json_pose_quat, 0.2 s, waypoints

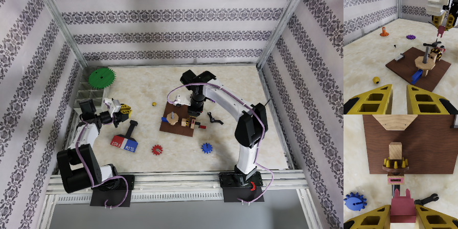R 301 -89 152, 4 7 -100, 97 -22 2, 21. L 295 221 188, 46 -86 -20, -88 -47 0, 12. Camera -177 22 957, 50 0 -87, -2 -100 -1
{"right": {"position": [0.301, -0.089, 0.152], "rotation": [0.015, -0.781, -0.623, -0.036], "gripper": 0.021}, "left": {"position": [0.295, 0.221, 0.188], "rotation": [0.325, 0.665, -0.400, 0.541], "gripper": 0.012}}

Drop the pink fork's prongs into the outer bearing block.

{"right": {"position": [0.292, -0.096, 0.124], "rotation": [-0.005, -0.788, -0.615, 0.016], "gripper": 0.010}, "left": {"position": [0.295, 0.221, 0.186], "rotation": [0.325, 0.669, -0.398, 0.538], "gripper": 0.011}}
